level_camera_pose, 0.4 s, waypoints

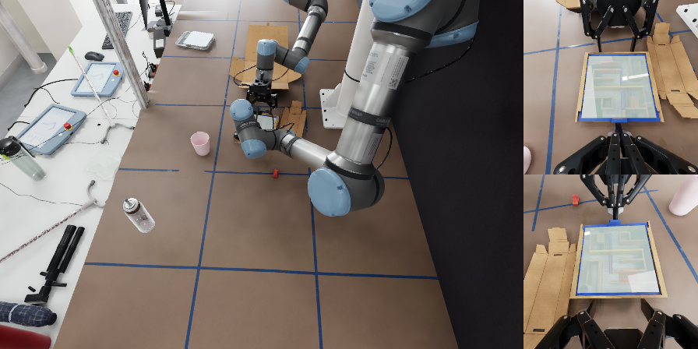R -8 1002 1048, -7 94 -33, -98 0 22, 87. L -52 990 855, 7 94 34, 98 0 -22, 2. Camera 1020, 0 82 57, 100 1 0
R498751512493594467402500522087 L487747464507594534598500478002

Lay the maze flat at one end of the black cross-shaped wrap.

R498751511493594467402500522087 L487748465507594534598500478002
